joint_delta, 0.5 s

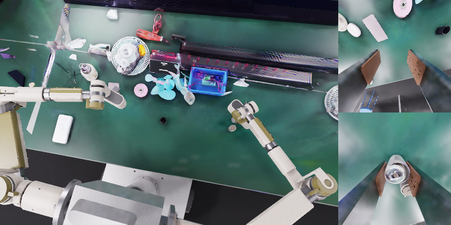R joints -19 45 -86 -103 -75 -102, 518 -399 46, 0 0 -100, -58 -82 0, 31. L joints 3 59 -107 -87 89 -61, 423 200 200, 1 0 -100, -26 -97 0, 50. Camera 205 -121 1420, 19 5 -98, 25 -97 0

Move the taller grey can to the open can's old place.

R558483384524443594495 L500500500500500500501
